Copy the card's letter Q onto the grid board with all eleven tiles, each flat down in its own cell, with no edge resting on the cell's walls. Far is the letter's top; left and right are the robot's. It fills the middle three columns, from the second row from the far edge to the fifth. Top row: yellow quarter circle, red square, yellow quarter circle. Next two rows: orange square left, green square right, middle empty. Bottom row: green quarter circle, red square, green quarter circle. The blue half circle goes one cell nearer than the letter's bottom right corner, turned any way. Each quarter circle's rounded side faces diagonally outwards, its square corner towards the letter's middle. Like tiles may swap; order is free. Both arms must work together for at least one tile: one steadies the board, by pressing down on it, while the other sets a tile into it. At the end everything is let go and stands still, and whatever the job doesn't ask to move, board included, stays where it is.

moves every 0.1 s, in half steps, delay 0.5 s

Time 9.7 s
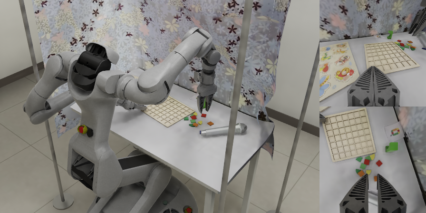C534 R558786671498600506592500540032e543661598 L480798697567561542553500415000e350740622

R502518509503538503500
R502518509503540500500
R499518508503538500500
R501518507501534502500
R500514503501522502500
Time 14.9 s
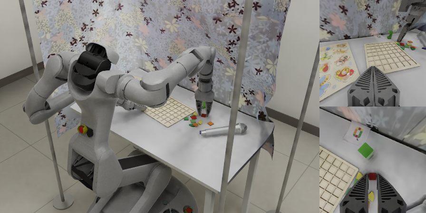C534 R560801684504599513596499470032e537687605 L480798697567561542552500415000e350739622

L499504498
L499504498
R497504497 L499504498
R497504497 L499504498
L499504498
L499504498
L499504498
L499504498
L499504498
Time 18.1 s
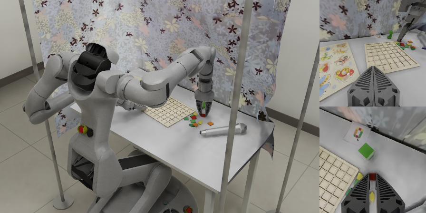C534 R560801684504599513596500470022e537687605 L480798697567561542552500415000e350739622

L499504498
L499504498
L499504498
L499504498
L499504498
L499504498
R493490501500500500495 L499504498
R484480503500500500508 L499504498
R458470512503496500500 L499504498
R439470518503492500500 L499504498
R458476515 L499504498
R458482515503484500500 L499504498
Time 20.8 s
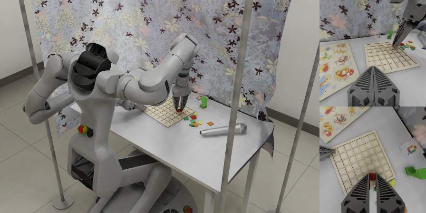C534 R523795688495599512592500539022e532671609 L480798697567561542552500415000e350739622

R466506503500488503500 L499504498
R471506503501492502500 L499504498
R475504508501494502500 L499504498
R478504508501494502500 L499504498
R480502507 L499504498
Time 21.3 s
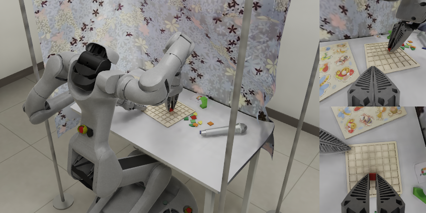C534 R512796690492599510578499563022e528670611 L480798697567561542552500415000e350739622

R481502506501496502500e503518500 L499504498
R482504507e503522500 L499504498
R490512498 L499504498
R496508501 L499504498
R495502504 L499504498
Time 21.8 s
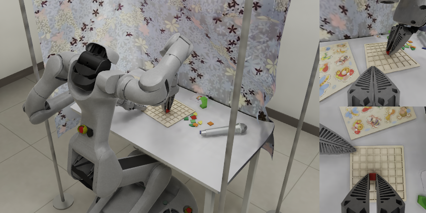C534 R507797690491599510574500567022e527673612 L480798697567561542552500415000e350739622

R497498503 L499504498
R497498503 L499504498
R497498503 L499504498
R498498504 L499504498
L499504498
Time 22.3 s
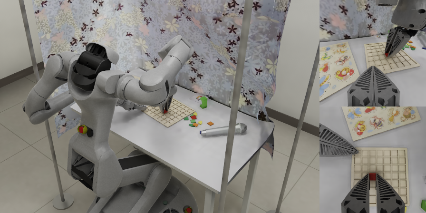C534 R505799690491599510574500567022e527675612 L480798697567561542552500415000e350739622

L499504498
L499504498
L499504498
L499504498
L499504498
L499504498
R498500501500500500514 L499504498
R498500501500500500505 L499504498
L499504498
L499504498
L499504498
L499504498
L499504498
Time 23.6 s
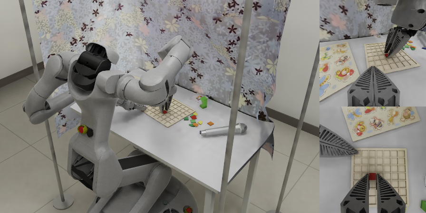C534 R505798691491599510574500567030e527675612 L480798697567561542552500415000e350739622

L499504498
L499504498
R507488496 L499504498
R513478494 L499504498
R537470487504504499506 L499504498
R556470479507508499506 L499504498
R570474477513516500500 L499504498
R571478479517522499500 L499504498
R563482478516520497500 L499504498
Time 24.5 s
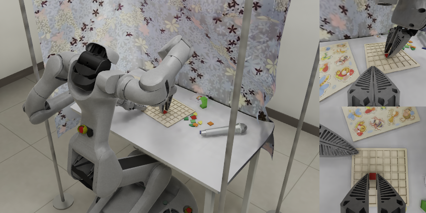C534 R506797690491599510574500567027e529674610 L480798697567561542552500415000e350739622

R563486478516520497500 L499504498
R567490477519524497500 L499504498
R556494479514520498500 L499504498
R551494480512520498500 L499504498
R553496482513520497500 L499504498
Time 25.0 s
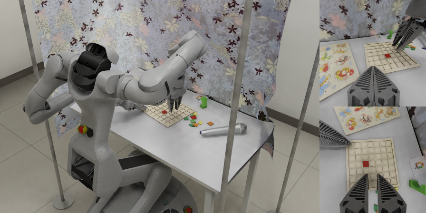C534 R521793684495598520582492557031e542666600 L480798697567561542552500415000e350739622

R551498480513518497500e534506447 L499504498
R531498490509512498500 L499504498
R523500491506510500500 L499504498
R519502492506508500500 L499504498
R522504489504508499500 L499504498
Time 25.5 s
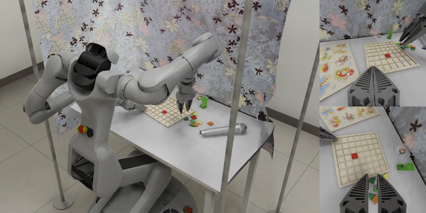C534 R535792679503595532590484540031e552664588 L480798697567561542552500415000e350739622

R519502492504506499500 L499504498
R515502493504506499500 L499504498
R513502494 L499504498
R512502495 L499504498
R512504495 L499504498
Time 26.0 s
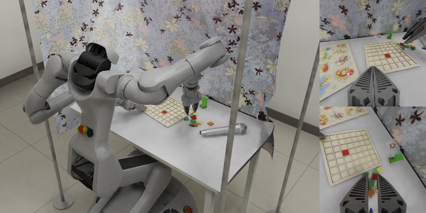C534 R542792676507592537593480531031e557665580 L480798697567561542552500415000e350739622

R512504498 L499504498
R510504499 L499504498
R507502499 L499504498
R504502499 L499504498
L499504498
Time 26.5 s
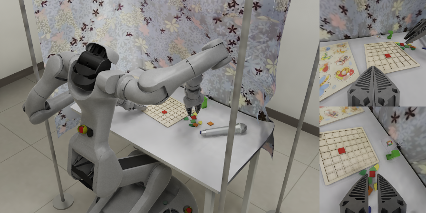C534 R545793675509592538594479529031e558665578 L480798697567561542552500415000e350739622

L499504498
L499504498
L499504498
L499504498
L499504498
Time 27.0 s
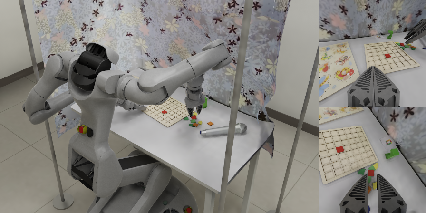C534 R547793674509592539594479528031e558666577 L480798697567561542552500415000e350739622

R498502504498502504500 L499504498
R497504505496502508500 L499504498
R496510511495504512500 L499504498
R496516514493504514500 L499504498
R496516511495502510500 L499504498
R497514505 L499504498
R498512504 L499504498
R498512504 L499504498
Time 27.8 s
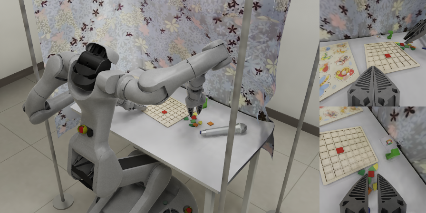C534 R546794676504593537595484528031e558667578 L480798697568561542552500415000e350739622

R498510507 L499504498
R496508508 L499504498
R498506507 L499504498
R500504506 L499504498
R500502506 L499504498
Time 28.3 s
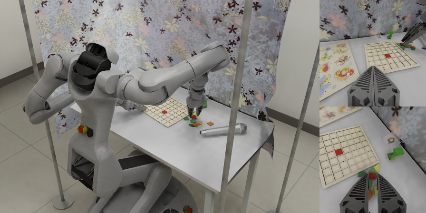C534 R546798677501594535596489527031e557670581 L480798697568561542552500415000e350739622

R500500506 L499504498
R501498504 L499504498
R501498504 L499504498
R501498504 L499504498
R501498504 L499504498
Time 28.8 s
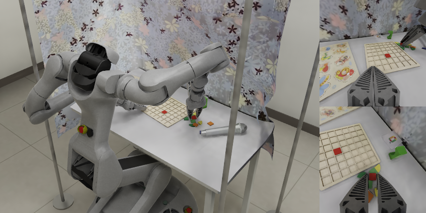C534 R545800677501594535596489527031e557671581 L480798697568561542552500415000e350739622

R501498504 L499504498
R501498504 L499504498
R498498504 L499504498
L499504498
L499504498
L499504498
L499504498
R500500500500500500488 L499504498
R500500500500500500488 L499504498
R500500500500500500493 L499504498
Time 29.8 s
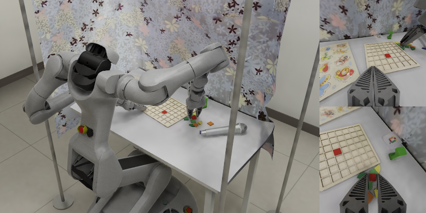C534 R545799678501594535595489528032e557671582 L480798697568561542552500415000e350739622

L499504498
L499504498
L499504498
L499504498
L499504498
L499504498
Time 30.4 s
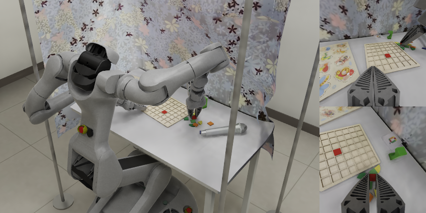C534 R545799678501594535595489528022e556671583 L480798697568561542552500415000e350739622

L499504498
L499504498
L499504498
L499504498
L499504498
R495490504500500500495 L499504498
R492478509500500500508 L499504498
R476472528498496501500 L499504498
R464472544497492503500 L499504498
R453482553493480504500 L499504498
R450494550490472503500 L499504498
R466500537493478501500 L499504498
R463504537491476502500 L499504498
R458506541488470502500 L499504498
R472508529493480501500 L499504498
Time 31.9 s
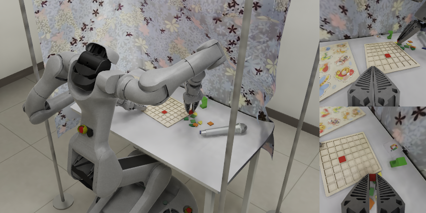C534 R538794687496594534594492534022e552670589 L480798697568561542552500415000e350739622

R474510525494482500500 L499504498
R475512526493480501500 L499504498
R471510530493480501500 L499504498
R480510517497488500500 L499504498
R483510514497492500500 L499504498
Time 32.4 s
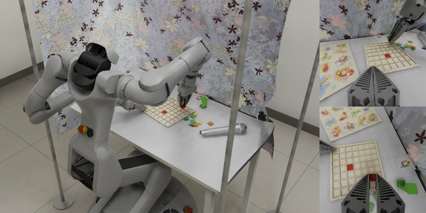C534 R529794697488596526584496554022e541675602 L480798697568561542552500415000e350739622

R489510512497494500500 L499504498
R485510513497494500500 L499504498
R488510508 L499504498
R491510508500496500500 L499504498
R492510506498496501500 L499504498
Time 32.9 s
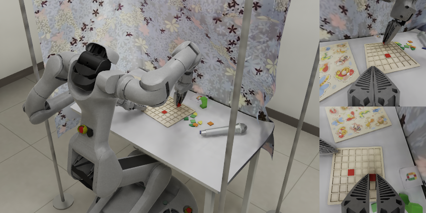C534 R525795702485597520577499564022e532682609 L480798697568561542552500415000e350739622

R496506501e483526504 L499504498
R494510502 L499504498
R494512500 L499504498
R499510498 L499504498
R500506497 L499504498
